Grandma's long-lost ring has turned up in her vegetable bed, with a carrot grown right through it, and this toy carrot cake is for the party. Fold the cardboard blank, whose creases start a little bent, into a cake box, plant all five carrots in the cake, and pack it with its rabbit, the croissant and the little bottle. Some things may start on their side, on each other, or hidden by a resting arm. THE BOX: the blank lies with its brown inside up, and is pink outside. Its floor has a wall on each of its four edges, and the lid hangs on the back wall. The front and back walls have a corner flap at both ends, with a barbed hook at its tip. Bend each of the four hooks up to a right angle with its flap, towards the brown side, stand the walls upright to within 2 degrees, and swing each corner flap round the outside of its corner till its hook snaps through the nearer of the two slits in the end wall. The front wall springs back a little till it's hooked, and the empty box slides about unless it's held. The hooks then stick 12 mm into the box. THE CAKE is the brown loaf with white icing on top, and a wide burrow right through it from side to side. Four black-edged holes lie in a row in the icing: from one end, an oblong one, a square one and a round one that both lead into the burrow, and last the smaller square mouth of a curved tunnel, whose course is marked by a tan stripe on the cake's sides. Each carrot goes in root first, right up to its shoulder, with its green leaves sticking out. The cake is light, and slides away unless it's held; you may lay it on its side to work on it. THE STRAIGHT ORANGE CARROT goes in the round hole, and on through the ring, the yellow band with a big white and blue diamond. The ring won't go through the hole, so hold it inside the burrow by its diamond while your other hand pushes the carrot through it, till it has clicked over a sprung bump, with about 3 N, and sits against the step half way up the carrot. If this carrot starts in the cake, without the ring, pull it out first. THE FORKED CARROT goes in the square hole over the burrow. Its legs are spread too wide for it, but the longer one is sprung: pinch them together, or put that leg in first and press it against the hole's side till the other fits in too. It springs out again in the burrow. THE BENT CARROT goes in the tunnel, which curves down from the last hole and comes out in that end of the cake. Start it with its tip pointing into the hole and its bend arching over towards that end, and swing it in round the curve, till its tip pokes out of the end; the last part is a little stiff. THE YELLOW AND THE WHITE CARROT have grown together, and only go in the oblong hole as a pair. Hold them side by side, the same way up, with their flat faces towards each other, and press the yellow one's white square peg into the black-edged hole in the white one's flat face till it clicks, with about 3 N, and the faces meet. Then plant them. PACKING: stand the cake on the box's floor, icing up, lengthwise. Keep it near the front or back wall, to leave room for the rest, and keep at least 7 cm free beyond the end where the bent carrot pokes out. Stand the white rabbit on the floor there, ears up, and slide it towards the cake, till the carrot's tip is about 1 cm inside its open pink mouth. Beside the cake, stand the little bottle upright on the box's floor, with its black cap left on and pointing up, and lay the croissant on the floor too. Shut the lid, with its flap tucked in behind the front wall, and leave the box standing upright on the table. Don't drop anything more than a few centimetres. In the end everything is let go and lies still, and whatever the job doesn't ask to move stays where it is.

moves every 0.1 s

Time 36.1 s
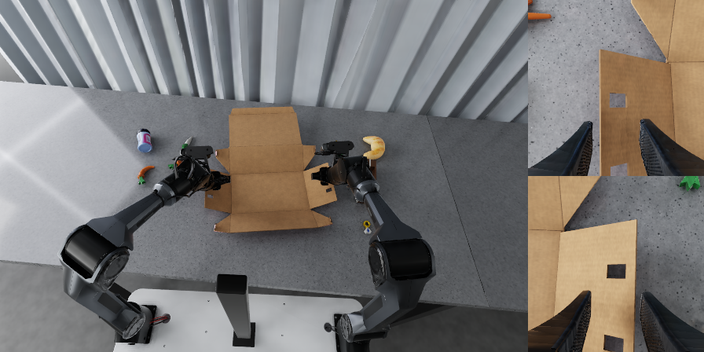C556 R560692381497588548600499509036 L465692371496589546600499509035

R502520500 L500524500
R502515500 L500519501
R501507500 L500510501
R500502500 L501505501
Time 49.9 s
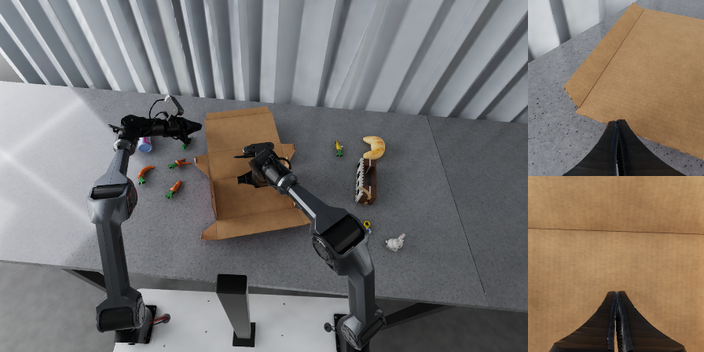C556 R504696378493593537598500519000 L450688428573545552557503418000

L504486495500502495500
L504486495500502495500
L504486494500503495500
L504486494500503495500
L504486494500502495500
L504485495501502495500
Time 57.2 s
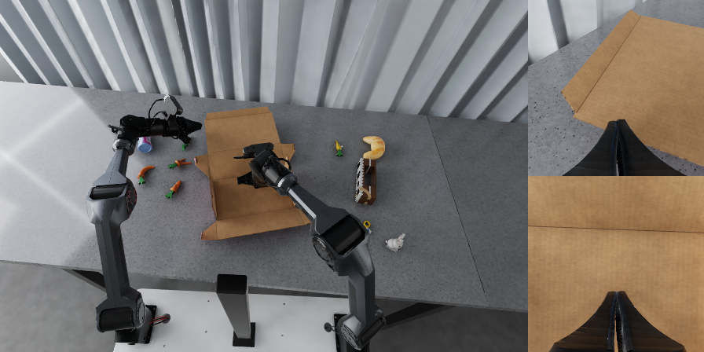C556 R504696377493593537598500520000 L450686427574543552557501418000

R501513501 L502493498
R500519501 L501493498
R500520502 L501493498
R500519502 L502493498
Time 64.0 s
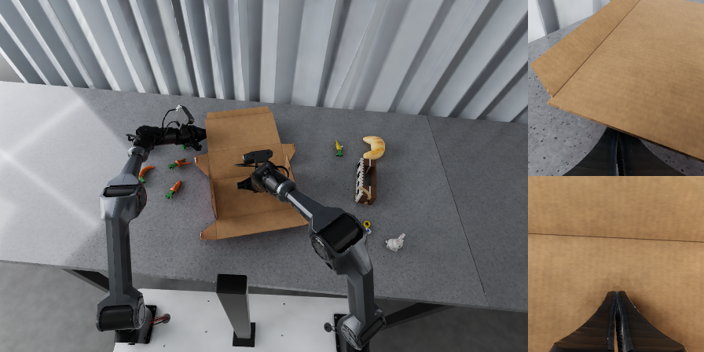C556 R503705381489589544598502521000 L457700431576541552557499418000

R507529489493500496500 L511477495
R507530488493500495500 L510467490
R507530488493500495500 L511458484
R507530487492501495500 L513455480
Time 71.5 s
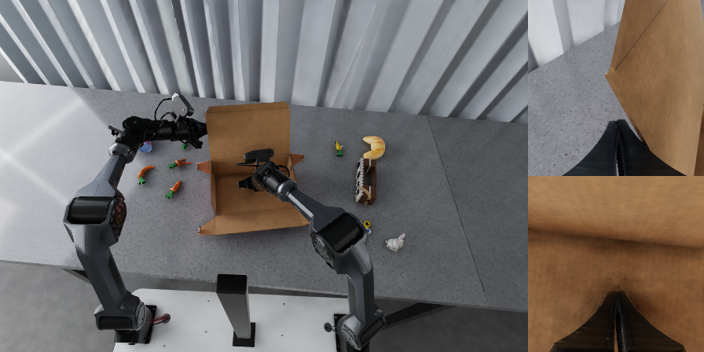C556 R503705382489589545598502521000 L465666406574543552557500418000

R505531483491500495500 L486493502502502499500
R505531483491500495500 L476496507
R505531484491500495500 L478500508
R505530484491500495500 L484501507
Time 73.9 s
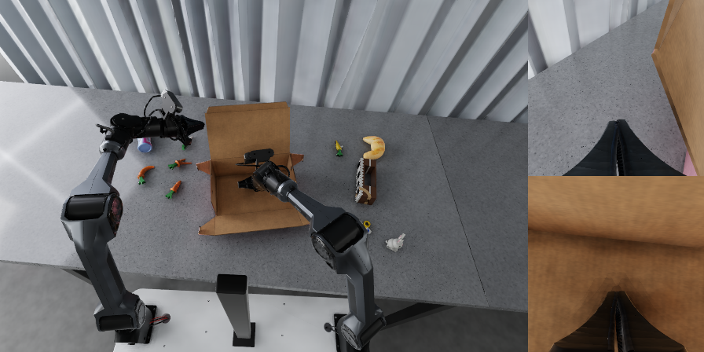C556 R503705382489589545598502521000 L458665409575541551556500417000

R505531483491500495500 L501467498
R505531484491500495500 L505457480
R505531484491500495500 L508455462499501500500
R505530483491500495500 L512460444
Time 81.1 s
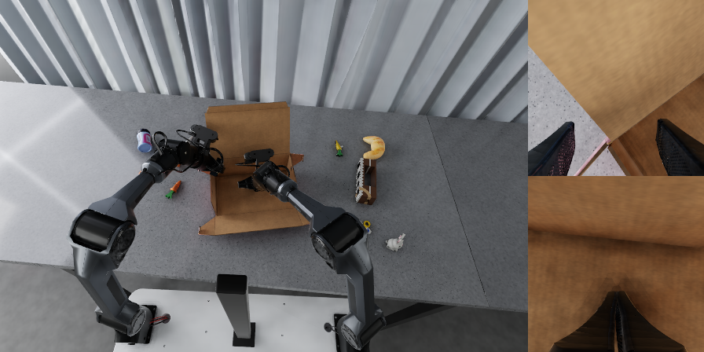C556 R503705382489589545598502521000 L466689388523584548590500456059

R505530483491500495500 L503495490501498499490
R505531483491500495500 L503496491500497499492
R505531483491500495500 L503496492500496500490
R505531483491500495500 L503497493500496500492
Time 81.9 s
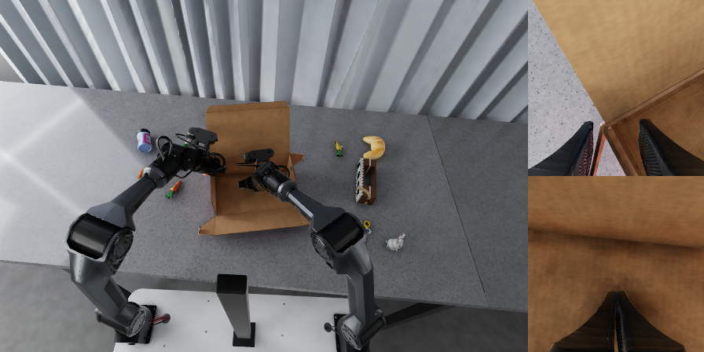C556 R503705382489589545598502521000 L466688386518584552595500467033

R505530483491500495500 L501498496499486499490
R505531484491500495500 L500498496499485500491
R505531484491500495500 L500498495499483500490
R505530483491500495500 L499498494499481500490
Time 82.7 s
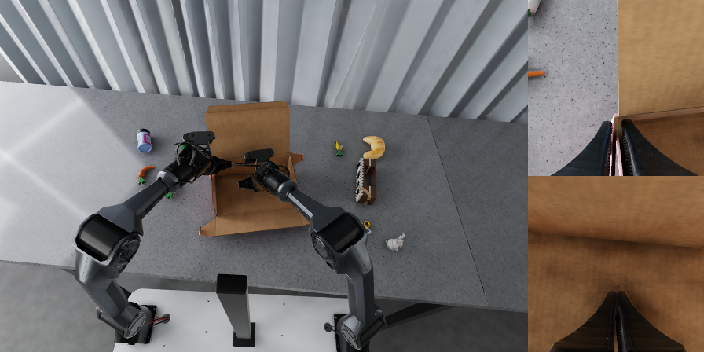C556 R503705382489589545598502521000 L465688385498584554600498508007

R505531484491500495500 L499498496499489502495
R505531484491500495500 L499498496499493503495
R505531484491500495500 L499498497500496503495
R505531484491500495500 L499498497500498503500
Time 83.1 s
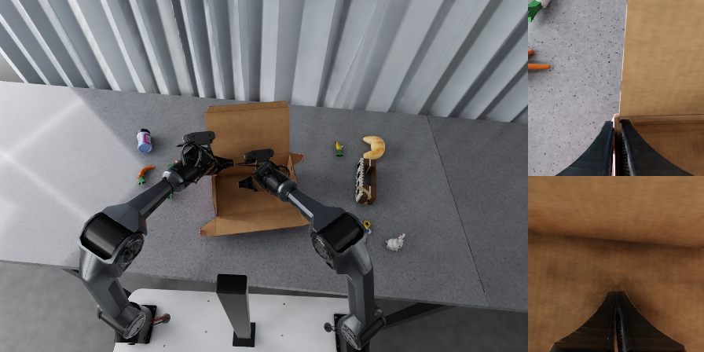C556 R503705382489589545598502521000 L466688385494584554599498515005

R505530484491500495500 L499498496500498502505
R505531484491500495500 L499498497
R505531484491500495500 L499498497
R505530484491500495500 L499498497
R505531484491500495500 L499498497
R505531484491500495500 L499498497
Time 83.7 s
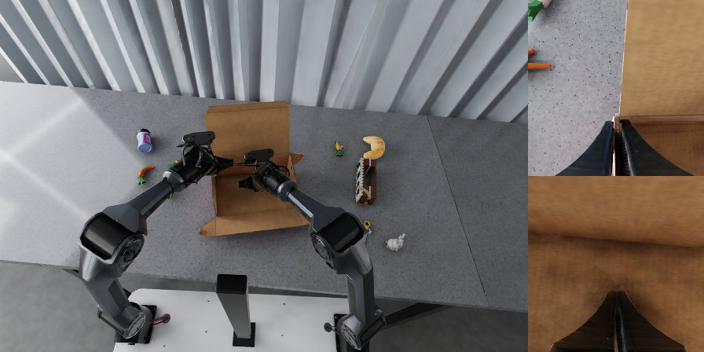C556 R503705382489589545598502521000 L466688385493584554599498515005

R505530484491500495500 L499498497
R505530484491500495500 L499498498
R505530484491500495500 L499498498
R505531484491500495500 L499498499
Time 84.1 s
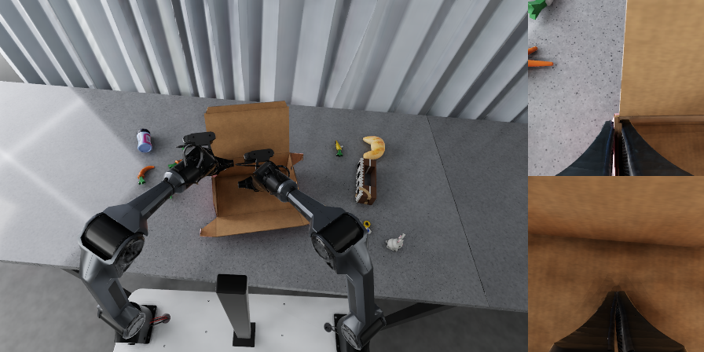C556 R503705382489589545598502521000 L465688384492584554599499517005

R505531484491500495500 L499498499
R505531484491500495500
R505531484491500495500
R505530484491500495500
R505530484491500495500
R505531484491500495500
R505526484491500495500
R505520485491500495500
R505508485491500495500
R504495487492501496500
R503477489494500497500 L499499502
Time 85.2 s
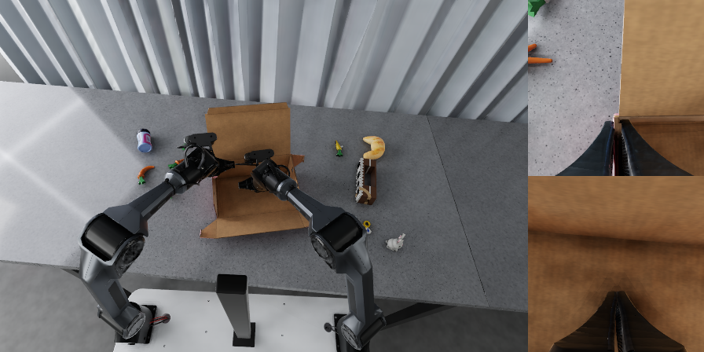C556 R504704380492591540598500519000 L466688383491584553599500516005

R500460494497499499500 L498499503
R506447495501499501500 L497500503
R514440493502501502500 L497500503
R534445485502504502500 L497500503
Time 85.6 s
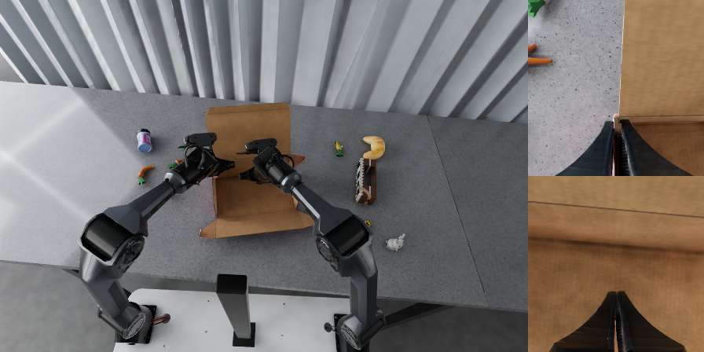C556 R508687379492591541598501518000 L466688383491584553599500515005

R549453478501506501500 L497500503
R560464470500508501500 L497500503
R564473465499508500500 L498500503
R563481459499509500500 L499500502
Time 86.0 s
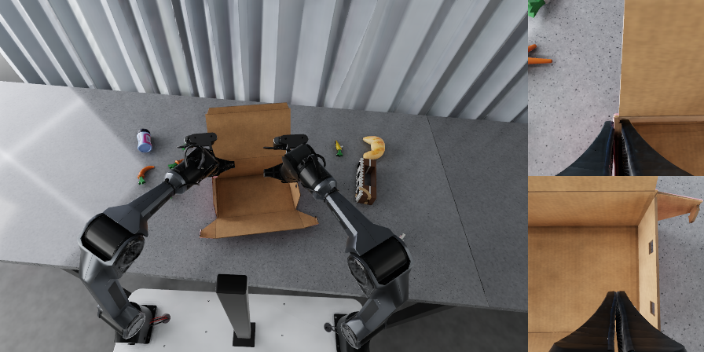C556 R526675370495590544600502509000 L466688383491584553599500515005

R561486456499509499500 L499500502
R558493452499509499500 L499500502
R557498450499509499500 L499500502
R553505450498509499540 L499500502
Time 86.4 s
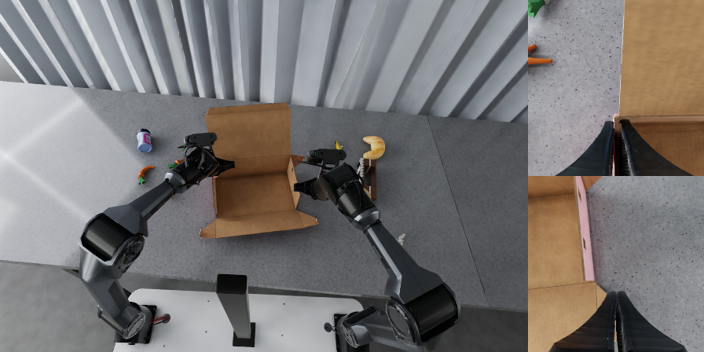C556 R546669353498589546600503498006 L466688383491584553599500515005

R549510451498508498540 L499500502
R535512464497504498540
R523511476496500498537
R504508498495493498523
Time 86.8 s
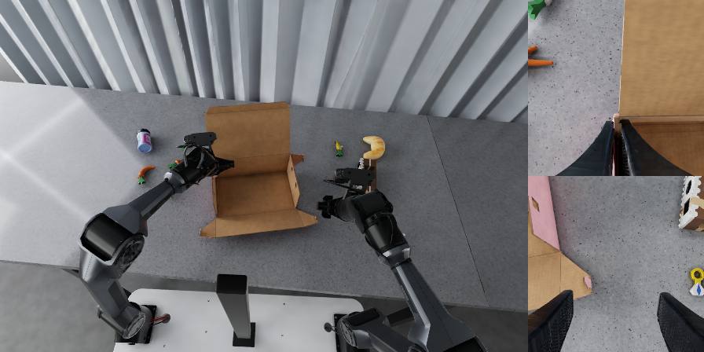C556 R558669341501588548600503493066 L466688384492584553599500516005

R490505513494488499508
R474502535494481500500
R463501552494477500500
R456506563496474500500
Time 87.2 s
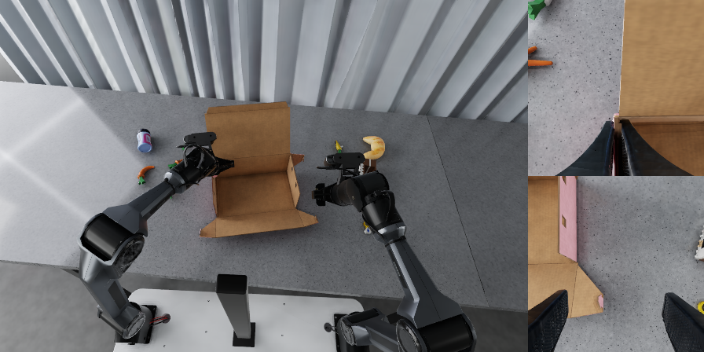C556 R551665352493588546599502512070 L466687384492584554599500516005

R454510566497473501500
R454516567499473502500
R454519568501473503500
R455524567504473504500
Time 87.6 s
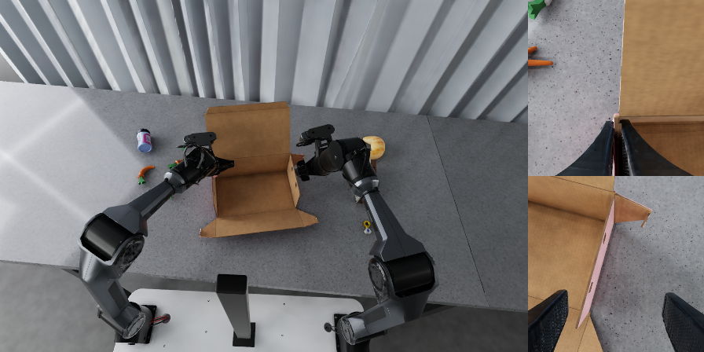C556 R539669375480589542592502540070 L466687384492584554599500516005

R456527566505473504500
R461526557506476505500
R465523549506479505500
R473519534506485506500
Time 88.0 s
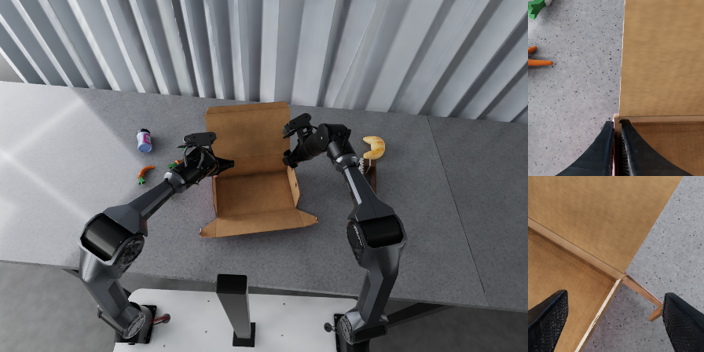C556 R530680394469587539578500562070 L466688384492584554599500516005

R479515524505489506500
R484512512503494506500
R488510506502497505500
R490504501502499505500
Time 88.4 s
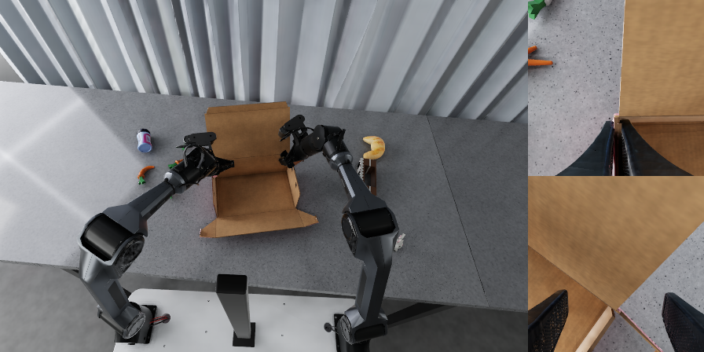C556 R528686398466585539574499568070 L466688384492584554599500516005

R491500499501499505500
R491497499500499505500
R490494499500500505500
R491494499500500505500
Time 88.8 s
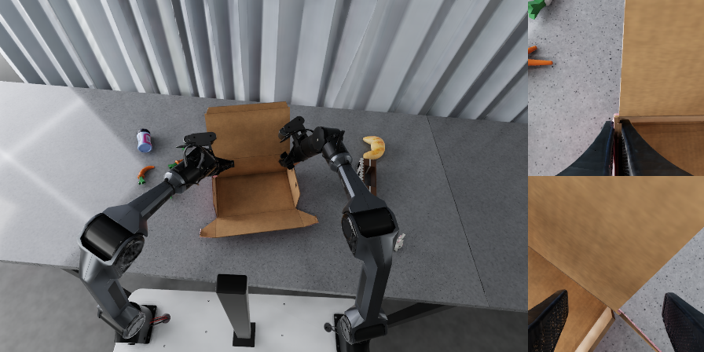C556 R528687398466585539573498568070 L466688384492584554599500516005

R491495499500500506500
R491495499500500505500
R491495499500500505500
R491495499500500505500
R491494499500500505500
R491494499500500505500
R491495499500500505500
R491495499500500505500
R491495499500500505500
R491495499500500505500
R491495499500500505500
R492495499500500504500
R494496499500500503500
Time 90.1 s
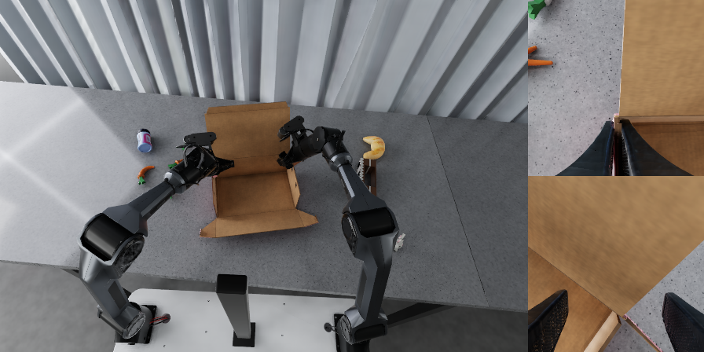C556 R526687398463584539574501568070 L466688384492584554599500516005

R497497499
R497497500
R498497500
R498497500
R498498499
R498498500
R498497500
R497489502503499502500
R497473505507499504500
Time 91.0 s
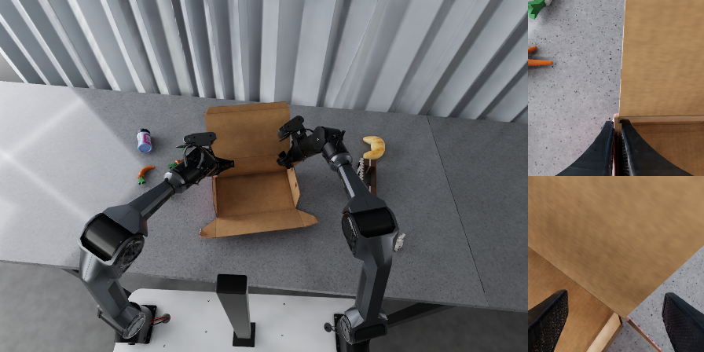C556 R526686398462584539573501568070 L466688384492584554599500516005

R497465507509499505500
R499470506508500505500
R499478503506500503500
R499487502503500502500
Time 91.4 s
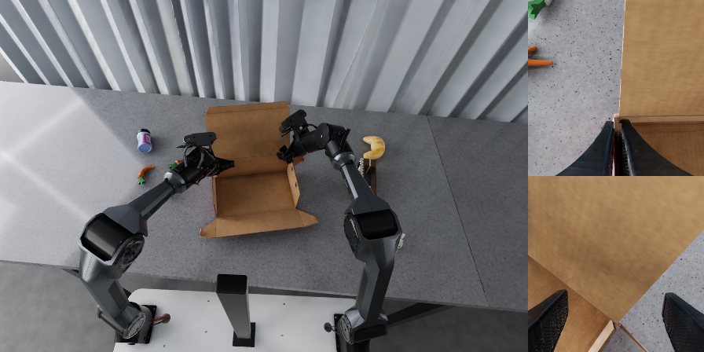C556 R526680400459580544573500568070 L466688384492584554599500516005

R499491501
R499491500
R499492500
R499493500
R499493500
R499493500
R499493500
R499493500
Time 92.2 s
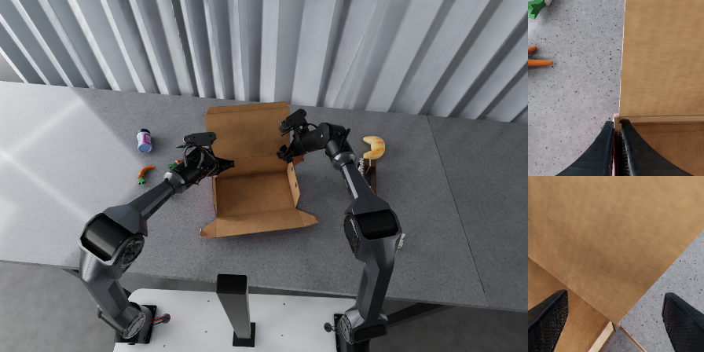C556 R525679400459580544573500568070 L466688384492584554599500516005

R500493500
R500495499
R500496499
R500496499
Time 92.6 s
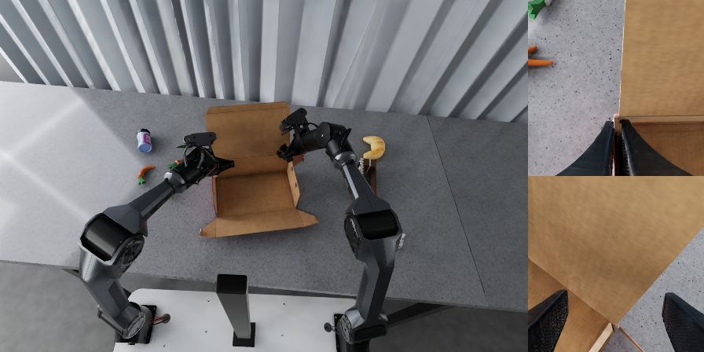C556 R525678400459579545573499568070 L466688384492584554599500516005

R500497499
R500498499
R500497499
R500498499
R500498499
R500498499
R500497499
R500498499
R500498499
R500498499
R499498499
R500501498
R500505497
R501514495
R501522494
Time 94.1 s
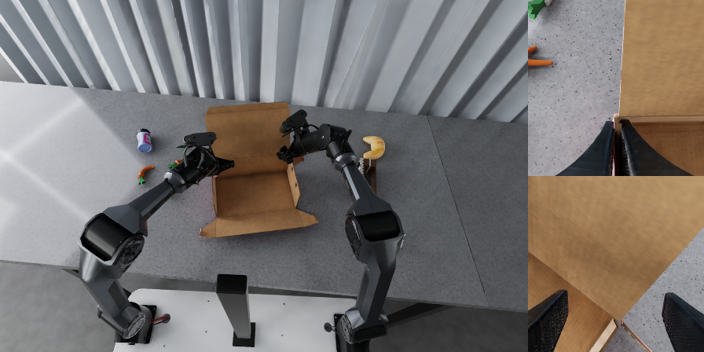C556 R525680399458579545573500569070 L466688384492584554599500516005

R501522495
R501519497
R501511499
R501505500
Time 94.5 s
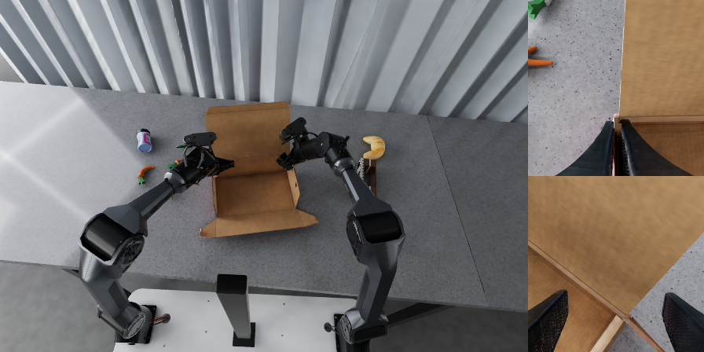C556 R526685398458579545573500569070 L466688384492584554599500516005

R501502500
R500502499
R500503499
R500503499
R500503500
R500503500
R500503499
R500503500
R500503500
R500503499
R500503499
R500503500
R500503500
R500503499
R500503500
R500504500
R500503499
R500503500
R500503500
R500503499
R500503499
R500503500
R500503500
R500503499
R500503499
R500504500
R500504500
R500503500
R500503500
R500503500
R500503499
R500503499
R500503500
R500503500
R500503500
R500504500
R500505500
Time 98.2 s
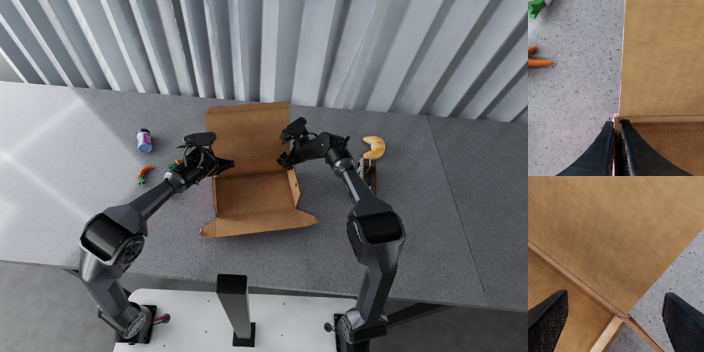C556 R526685398458579545573499569070 L466688384492584554599500516005

R500506500
R500506500
R500505500
R500504500
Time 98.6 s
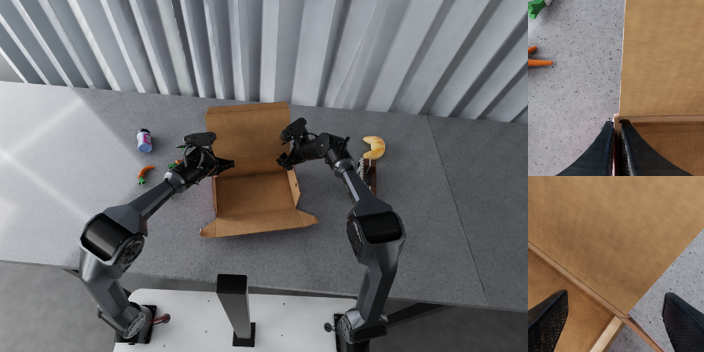C556 R526686398458579546573499568070 L466688384492584554599500516005

R500504500
R500504500
R500504499
R500504499
R500504500
R500503500
R500503500
R500503500
R500503500
R500503500
R500503500
R500503500
R500503500
R500502500
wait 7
R500501499
R500500498500501500500
R501500495500501500495
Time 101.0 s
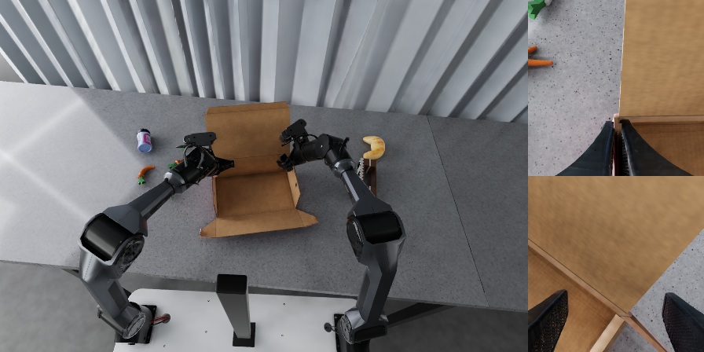C556 R526687398458579545573499568069 L466688384492584554599500516005

R502499493500501500495
R502497491501501500490
R502497489500500500490
R501497490500501500490
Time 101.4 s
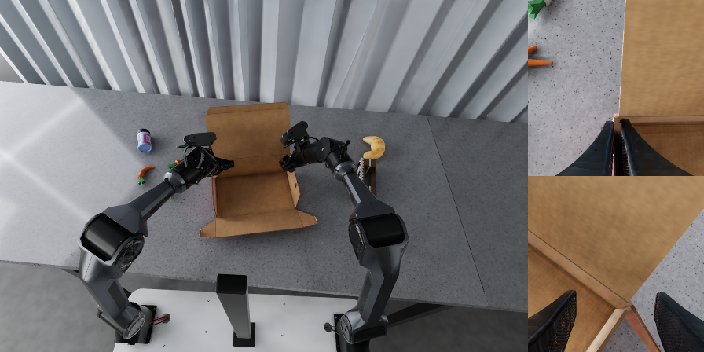C556 R527687396459579546574499567056 L466688384492584553599500516005

R500497491499502500492
R499497493499503500490
R498497493499504500492
R499497494500505500490
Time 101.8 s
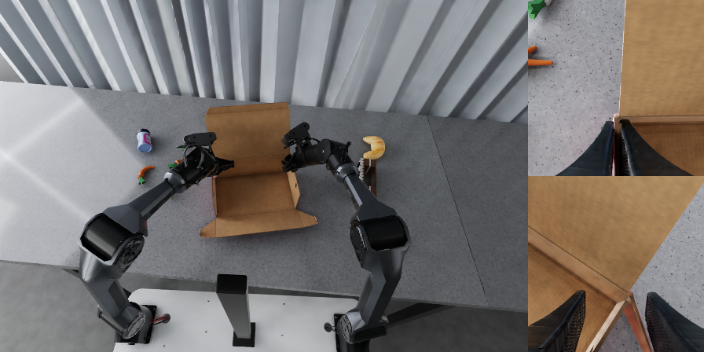C556 R528687395461579548577500564042 L466688384492584553599500516005

R498497495500507500493
R499497496500509500490
R499498497500512500492
R500497498500514500490
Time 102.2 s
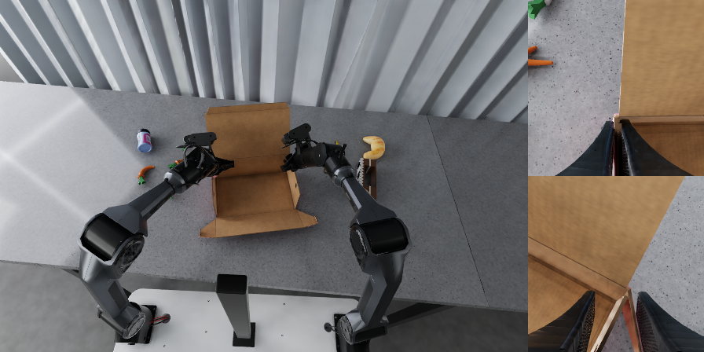C556 R528687394466579552584500554029 L466688384492584553599500515005

R500497499500515500492
R500497498501516500490
R500497497501517500491
R500497496501519499490
